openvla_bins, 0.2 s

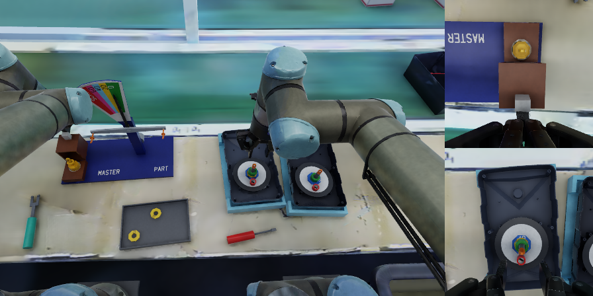R 100 13 731, -4 52 85, 100 1 4, 43. L -484 -58 814, -5 40 91, -99 6 -8, 1. Camera 799, 4 -53 -85

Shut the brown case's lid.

128 128 128 128 128 128 123 130 139 114 135 127 129 0
